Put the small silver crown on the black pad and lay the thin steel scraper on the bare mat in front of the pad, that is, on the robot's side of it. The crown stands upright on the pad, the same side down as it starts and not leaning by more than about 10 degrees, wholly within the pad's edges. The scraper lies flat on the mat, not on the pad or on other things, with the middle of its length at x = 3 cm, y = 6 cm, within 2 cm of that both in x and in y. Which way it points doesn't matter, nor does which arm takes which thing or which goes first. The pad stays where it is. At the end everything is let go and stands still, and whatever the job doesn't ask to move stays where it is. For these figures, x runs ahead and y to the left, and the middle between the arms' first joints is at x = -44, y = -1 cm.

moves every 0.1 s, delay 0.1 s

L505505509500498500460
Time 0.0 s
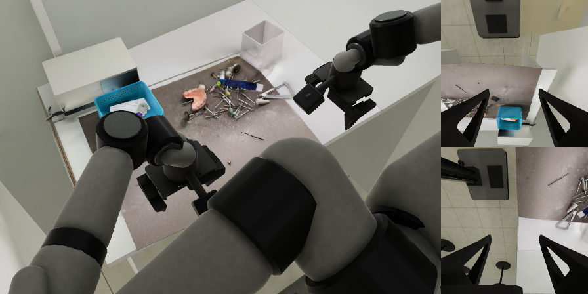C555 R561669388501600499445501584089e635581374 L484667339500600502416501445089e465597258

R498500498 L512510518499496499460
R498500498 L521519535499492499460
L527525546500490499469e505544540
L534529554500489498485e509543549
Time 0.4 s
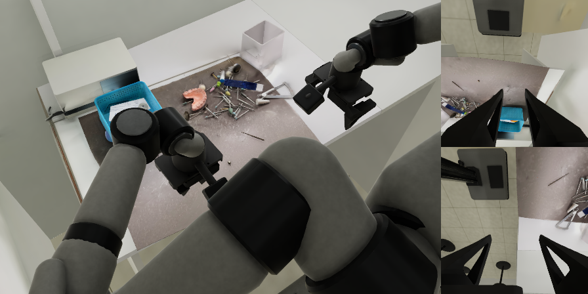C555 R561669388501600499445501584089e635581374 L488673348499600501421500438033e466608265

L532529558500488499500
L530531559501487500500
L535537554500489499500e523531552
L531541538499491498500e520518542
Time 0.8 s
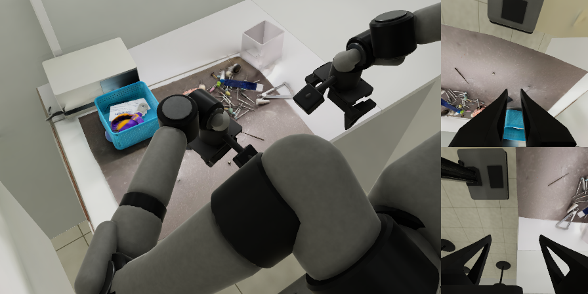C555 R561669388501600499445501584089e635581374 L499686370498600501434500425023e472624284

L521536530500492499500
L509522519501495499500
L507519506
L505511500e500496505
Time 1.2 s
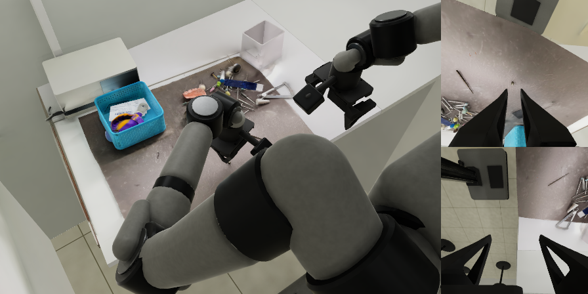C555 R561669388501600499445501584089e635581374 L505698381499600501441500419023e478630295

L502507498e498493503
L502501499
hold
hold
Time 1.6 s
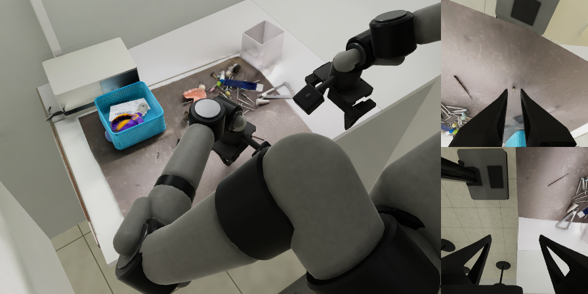C555 R561669388501600499445501583089e635581374 L506700380500600500440500420023e479630296

L502501499
hold
hold
L500503500
L500505501
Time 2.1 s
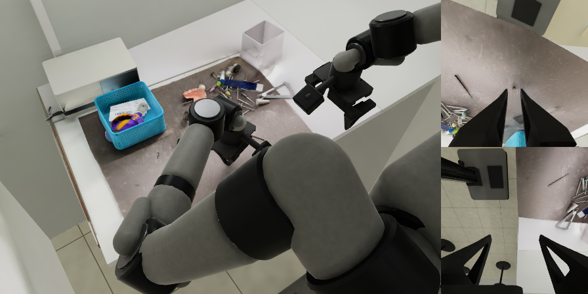C555 R561669388501600499445501583089e635581374 L506700381500600501440501420023e478629296

L499505500
L500505500e498493504
L501505501e498492505
L500504501
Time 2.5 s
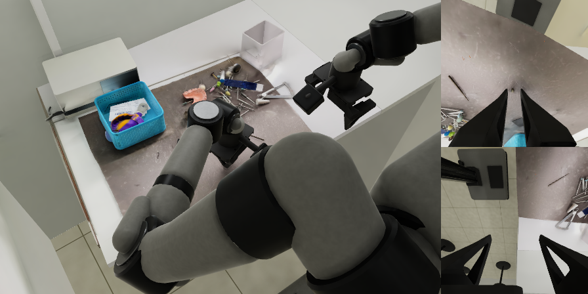C555 R561669388501600499445501583089e635581374 L505703380500600500441500420023e478629296

L501502502
L501501502
hold
hold
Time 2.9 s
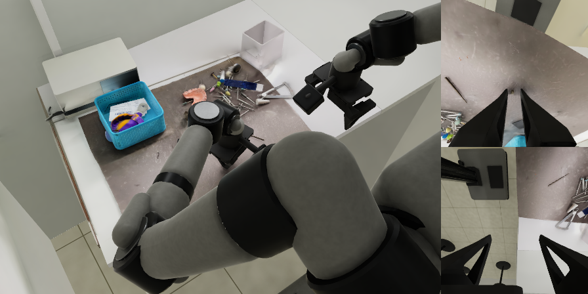C555 R561669388501600499445501583089e635581374 L505703380500600500441500419023e478628297

hold
hold
L501501500500500500483
L501501500500500501483
L500501500500500501492
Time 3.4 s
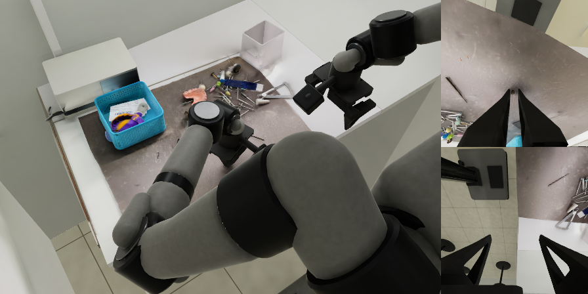C555 R561669388501600499445501583089e635581374 L505703381500600500441500419009e478628297

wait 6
L500500500500500500507
L498490501
L497481501
L481473511
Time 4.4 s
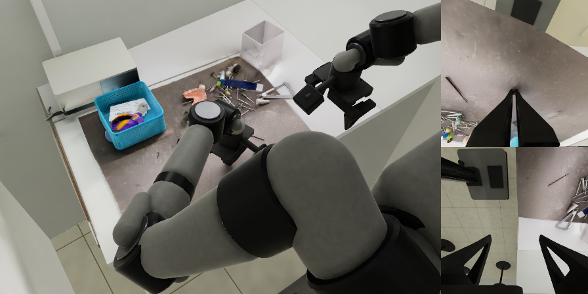C555 R561669388501600499445501583089e635581374 L506702381500600500441500419005e478627298

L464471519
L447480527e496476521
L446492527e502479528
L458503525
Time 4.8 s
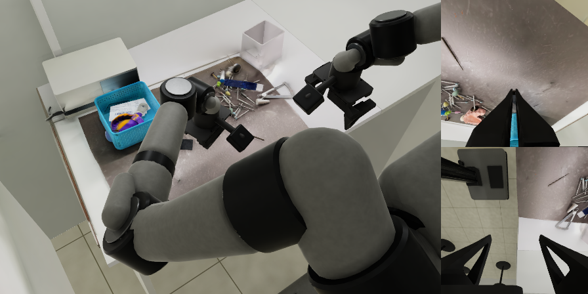C555 R561669388501600499445501583089e635581374 L490695387499600499441499419005e476621303

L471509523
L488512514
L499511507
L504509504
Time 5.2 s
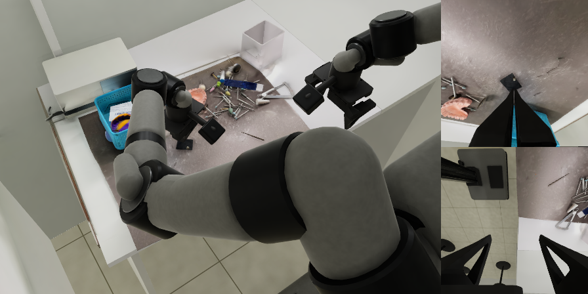C555 R561669388501600499445501583089e635581374 L478698394498600499442498418001e480619312

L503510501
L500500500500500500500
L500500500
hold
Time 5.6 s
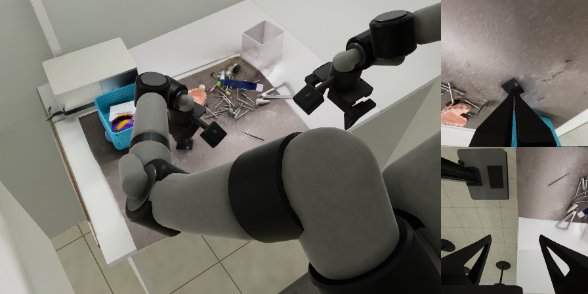C555 R561669388501600499445501583089e635581374 L479701394499600500441499419001e481620313

hold
L501494500503500503522
L502490498506501507522
L506492493509501510513
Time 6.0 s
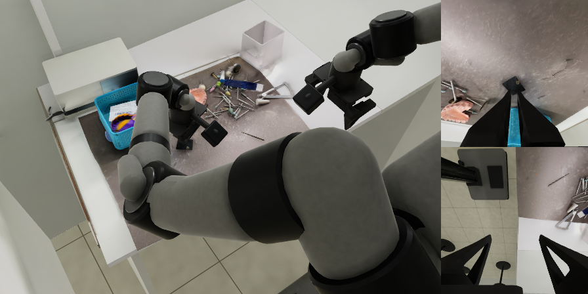C555 R561669388501600499445501583089e635581374 L479699395496600503441500419016e480620311

L506500485510500512500
L505507486506500507500
L502508492
L497504499
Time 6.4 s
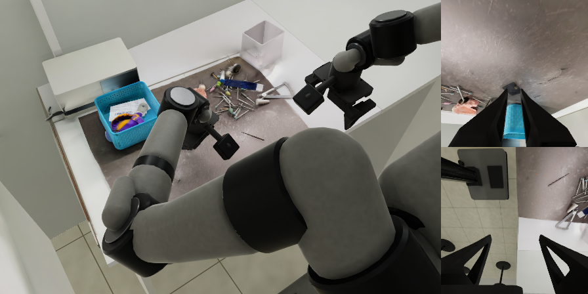C555 R561669388501600499445501583089e635581374 L483699391484598513440500420023e476621301

L498500502
L498500501
hold
hold
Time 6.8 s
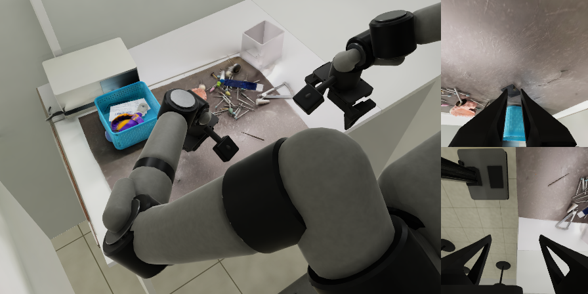C555 R561669388501600499445501583089e635581374 L482700391483598513440500420023e476622300

L498500501
L498500501
hold
hold
hold
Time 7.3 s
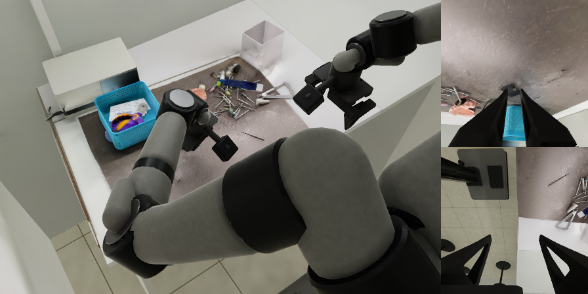C555 R561669388501600499445501583089e635581374 L482700391483598513440500420023e476622301

L500501500496500495500
L499503501492500489500
L500503502491500488500
L502501503492501490500
L506501502495502493500
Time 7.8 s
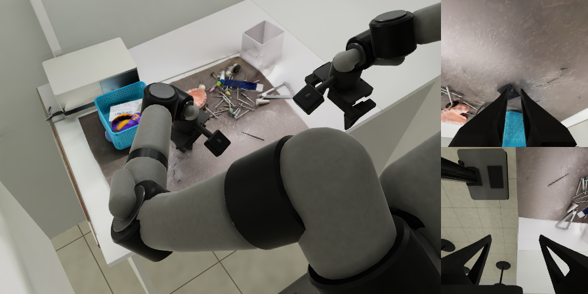C555 R561669388501600499445501583089e635581374 L480702391496600504442501419023e478621306

L504501501498501497500
L504502500
L503502499
L502500499
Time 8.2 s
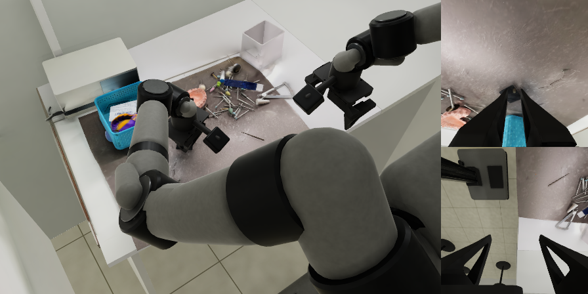C555 R561669388501600499445501583089e635581374 L481703392500600501441501419023e479621309

hold
hold
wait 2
L501500500
L501500500500501500482
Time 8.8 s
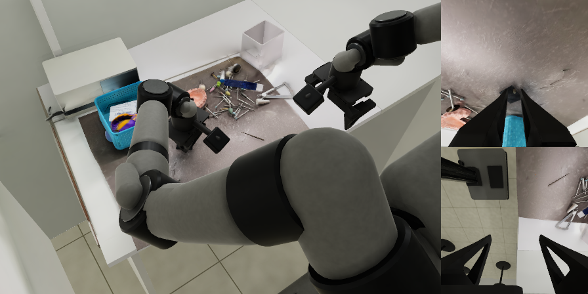C555 R561669388501600499445501583089e635581374 L481703392500600501441501419023e480621309

L501500500500500501482
L500500500500500500493
hold
hold
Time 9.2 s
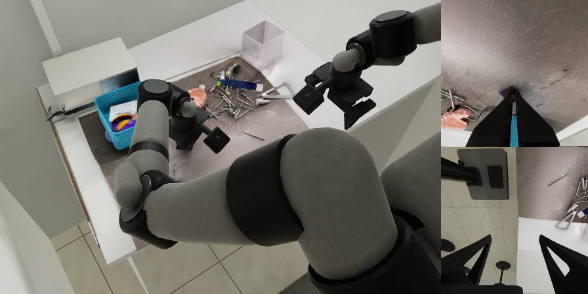C555 R561669388501600499445501583089e635581374 L481702392500600501441501420005e480621309

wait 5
L500497500
L500494501
L497495503
L496495507
L494497507
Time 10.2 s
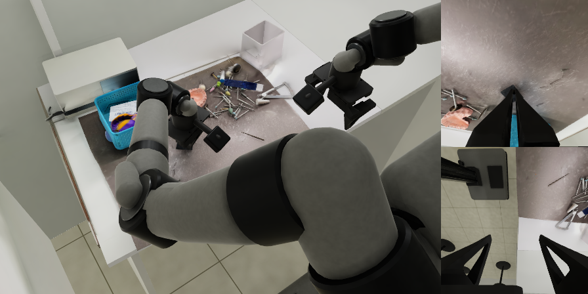C555 R561669388501600499445501583089e635581374 L481702392501600501440501420005e479621309

L497499504
L497501503
L496502504
L496502505
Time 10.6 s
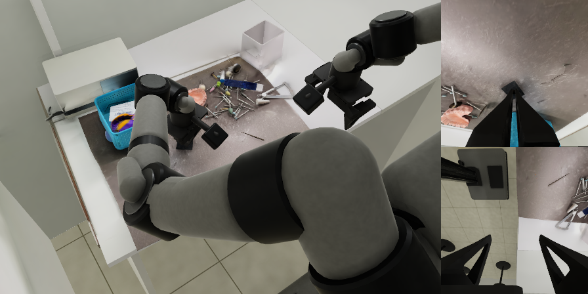C555 R561669388501600499445501583089e635581374 L480701393501600500440501420005e481620312

L499500505
L499500503
L499501502
L498501501
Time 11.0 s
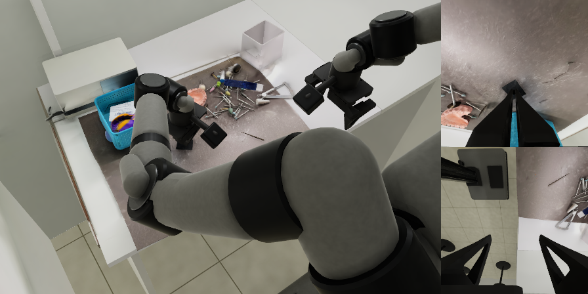C555 R561669388501600499445501583089e635581374 L480702394500600500440500420005e482620313

hold
hold
hold
R496503501500494500460 L499500501500500500514
R491505503500488500460 L499500501500500500514
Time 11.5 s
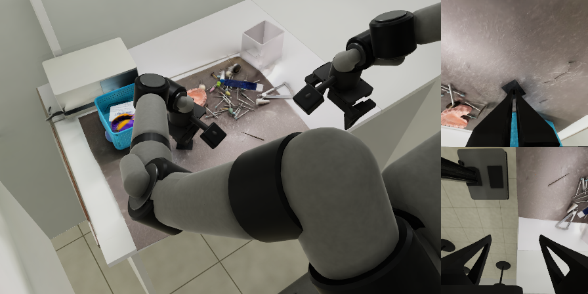C555 R561669388501600499445501583089e635581374 L479702394500600500440500420005e482620313

R484509505500477500460 L500499501500500500509
R478510507500470500469
R474513508500466500485e481503509 L500492500
R472514508500464500495e479505511 L500486500
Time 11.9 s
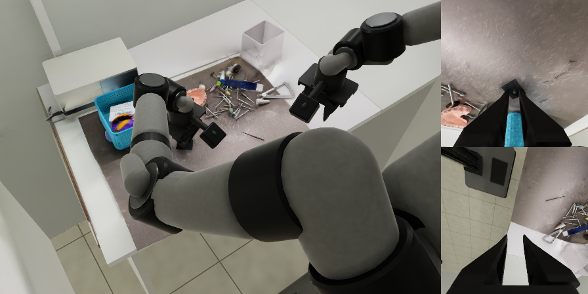C555 R553673390501600499419501559026e631583376 L479702395501600500440501420018e482620314

R472513509501463501500 L499477499
R471513509501463501500 L497474496
R472515508500464500500 L492467478499502502500
R473518505500464500500 L486462462499503502500
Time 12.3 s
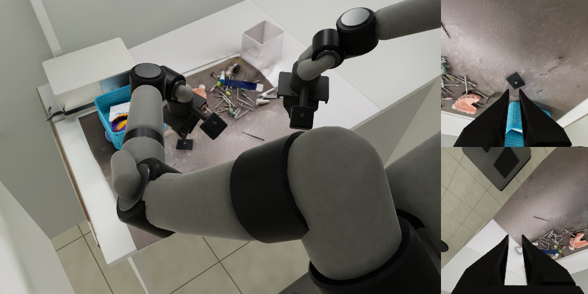C555 R544677393500600500401500516023e624585380 L480695395502600501440502420018e479617311

R473519505500463500500 L477467445499502502500
R473520505499464500500 L472476436499501502500
R471521504499464501500 L475484430498502501500
R471522502499463502500 L477486430498502500500
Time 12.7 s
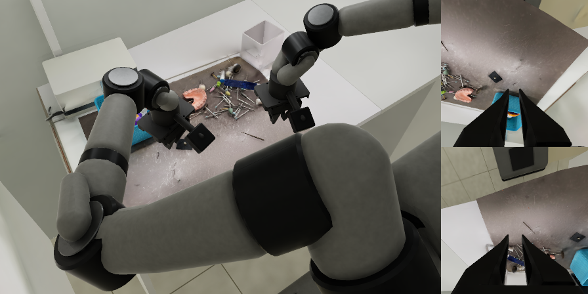C555 R533685397502600501409502459023e609595385 L473680375500600502436502423018e467606290

R474524501499463501500 L480489439499502500500
R477526500499463501500 L483491449
R483525497498469501500 L490496465
R490524494498474500500 L496498477
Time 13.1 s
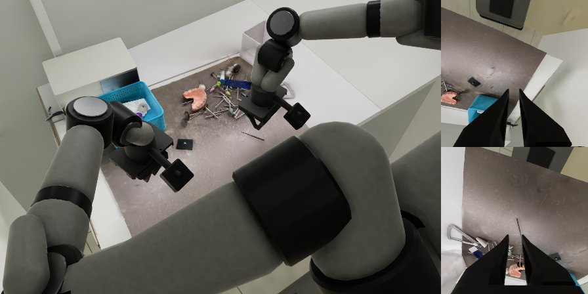C555 R524694400500600502442502419023e594605385 L464675353499600502435501424018e464594272

R496518494498486500500 L501500490
R498512495498497500500 L503501496
R500506498 L503502498
R500502500 L503502498
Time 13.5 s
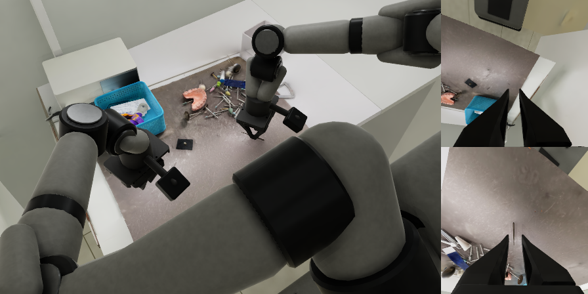C555 R523700399500600500457500410023e589611384 L464674350500600502435501424018e465592269

L503502498
L503502498
L503501498
L502501499
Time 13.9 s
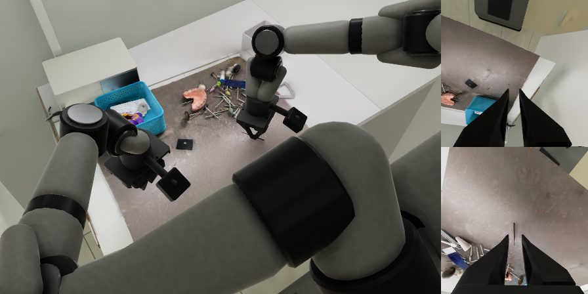C555 R523700399500600500457500410023e589612384 L464674350500600501434501425018e465592269

hold
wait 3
R500502501
R500505502
R500505502
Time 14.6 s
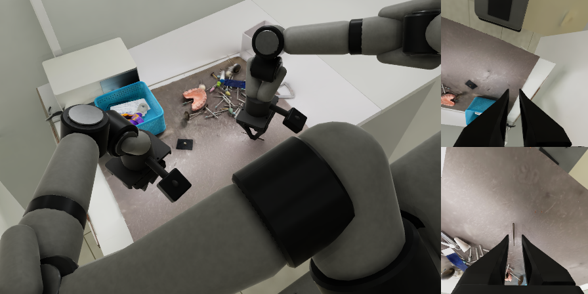C555 R523701399500600500456500410023e589612383 L464675349500600501434501425018e465592269

R500505500
R499505501
R499504501e495496500
R499503500e495494500
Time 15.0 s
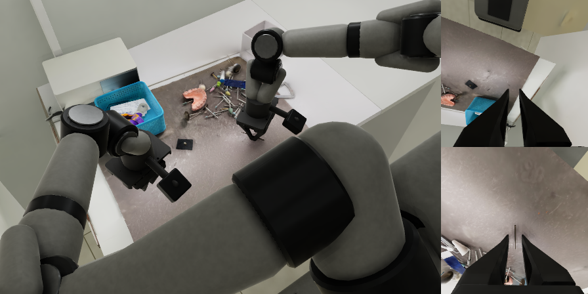C555 R523703400500600500456500410023e588613383 L464675349500600501434501425018e465592269

R500501500
R500500500500500500500
R500500500
hold
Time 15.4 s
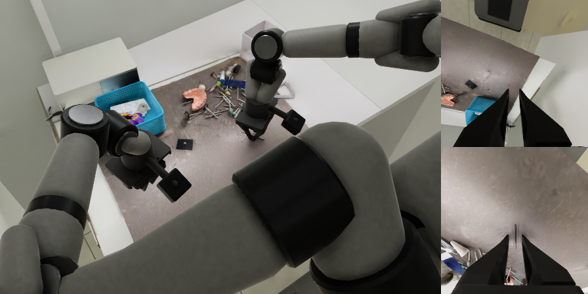C555 R522703400499600499455499411023e588613383 L464675349500600501434501425018e465592269

hold
hold
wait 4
R500501500
R500501500500500500476
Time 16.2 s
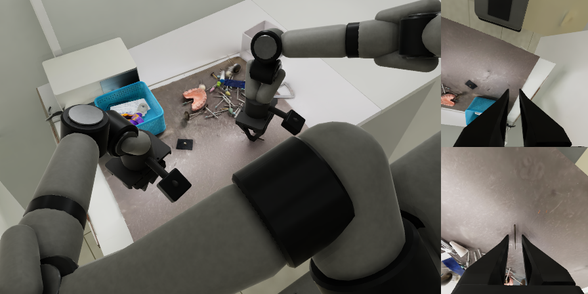C555 R522703400499600499455499411023e588613383 L464675349500600501434501425018e465592269

R500500501501500500476
R500500501500500501489
hold
hold
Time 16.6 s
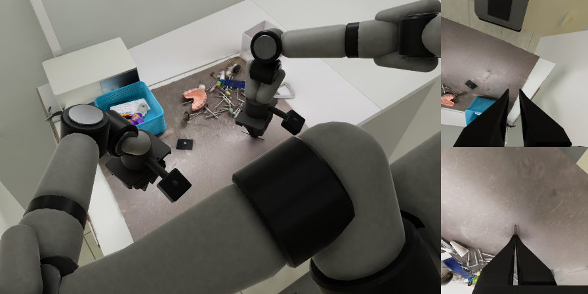C555 R522703400500600499455499411001e587613383 L464675349500600501434501425018e465592269

hold
hold
hold
hold
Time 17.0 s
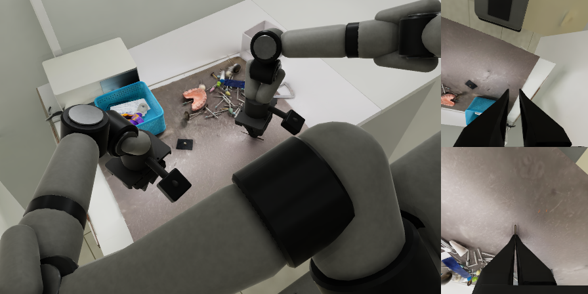C555 R522703400499600499455499411001e588613383 L464675349500600501434501425018e465592269

hold
R500494500500507500499
R499487500500513500499
R490480498501524499499
R480475497502532498499
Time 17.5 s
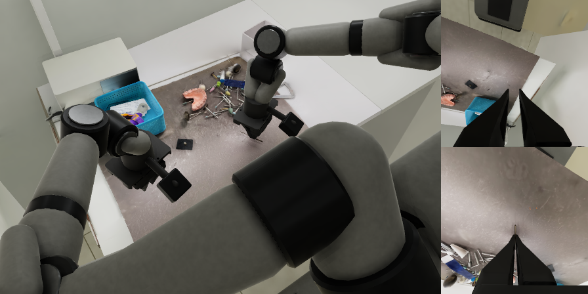C555 R520701398498600498443497418001e589612383 L464675349500600501434501425018e465592269

R469480491501536498499
R465487488501537499499
R463495485500538499499
R460498479499537499499
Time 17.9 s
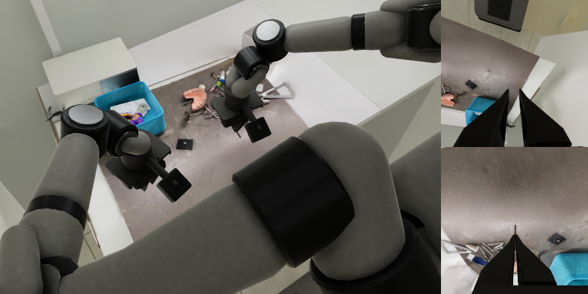C555 R508694397498600501409499460001e589610384 L464675349500600501434501425018e465592269

R461505476498537499499
R460508476498537500499
R467512478498532500499
R474515481498526499499
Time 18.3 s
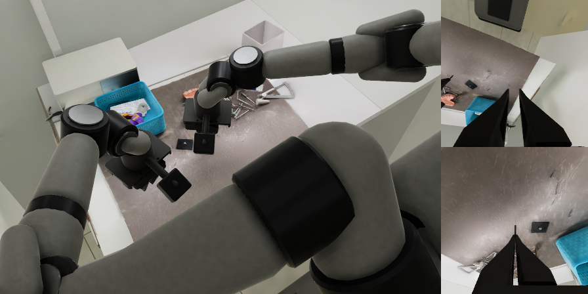C555 R492695391498600502401498513001e581617380 L464675349500600501434501425018e465592269

R488515490499514498499e481507490
R496513494499504499499e490502495
R498509497
R498507498
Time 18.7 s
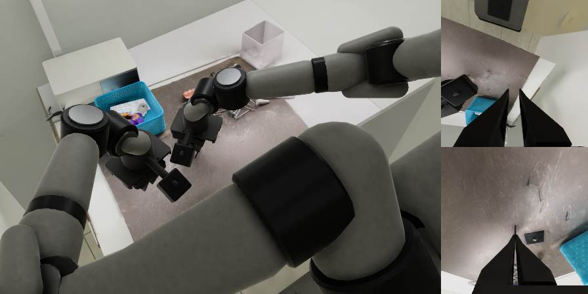C555 R488701389500600501405499531001e574621376 L464675349500600501434501425018e465592269

R498506496
R499505496
R499503498
R499501498
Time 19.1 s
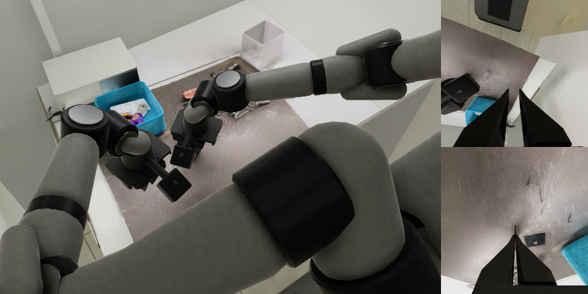C555 R488703388499600501405499531001e574622375 L464675349500600501434501425018e465592269

R499501498
R498501497
R498501497
R499500498
hold
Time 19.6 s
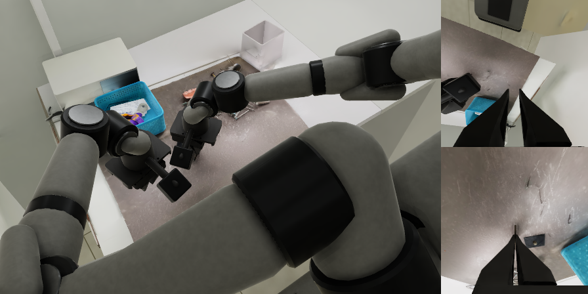C555 R488703388499600501405499531001e574622375 L464675349500600501434501425018e465592269

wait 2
R499500499
R498500497
R498500497
R499500498
hold
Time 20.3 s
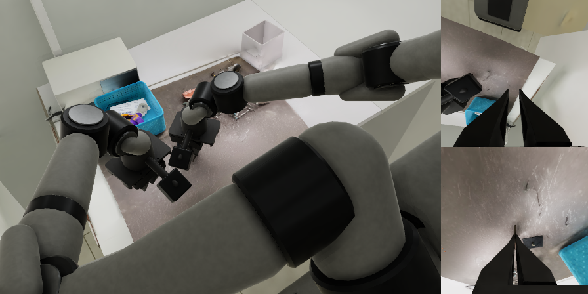C555 R487703387499600501405499530001e573622375 L464675349500600501434501425018e465592269

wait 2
R501502499
R501504499
R500503500500500500514
R499502500500500500512
R499500501500500500509
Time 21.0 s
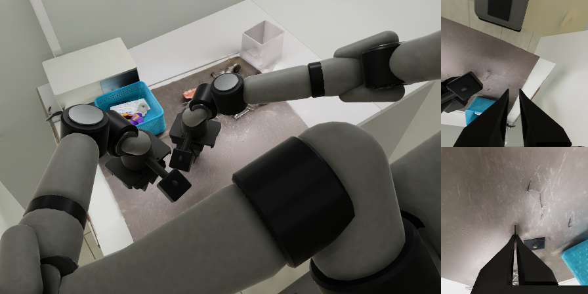C555 R487704387500600501405499530007e573622375 L464675349500600501434501425018e465592269

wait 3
R500493500
R500486500
R508470499500500500538
R519458501501501500538
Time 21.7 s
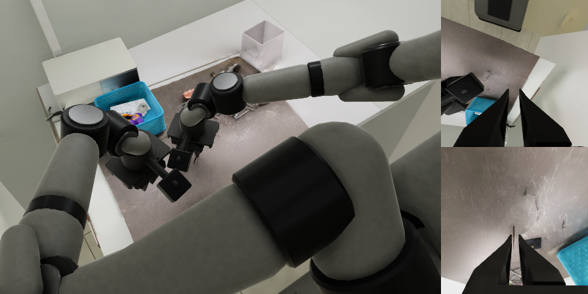C555 R486702386499600500404499529012e573622375 L464675349500600501434501425018e465592269

R522464505501501499525
R522476506501501498506
R514490503
R508496502e504490504
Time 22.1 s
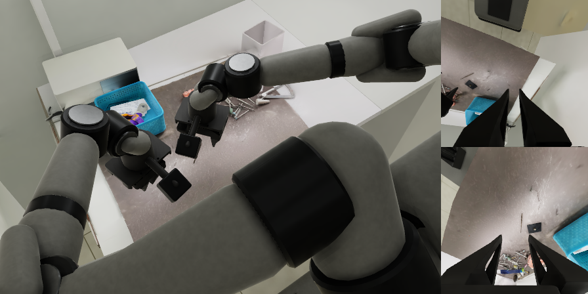C555 R492688385498600500404498529049e581616380 L464675349500600501434501425018e465592269

R503498502e500492502
R501497504
R500498504
R500498504
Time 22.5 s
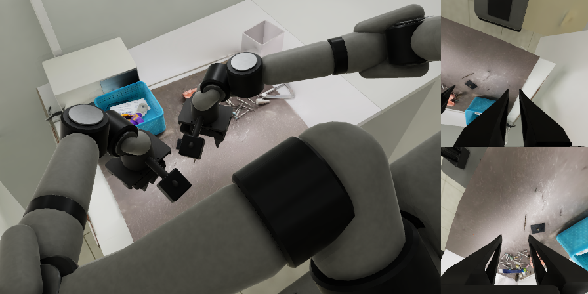C555 R494688384500600500404500529049e582614381 L464675349500600501434501425018e465592269

R500499503
R500499502
hold
hold
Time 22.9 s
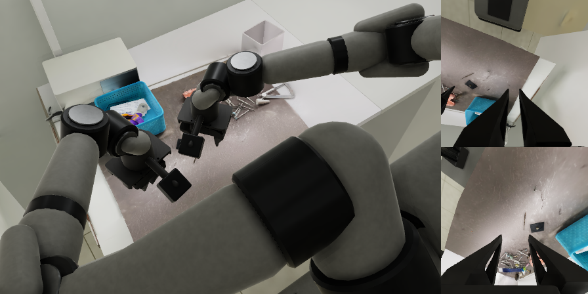C555 R493688385500600500404500529049e582614381 L464675349500600501434501425018e465592269

hold
hold
hold
hold
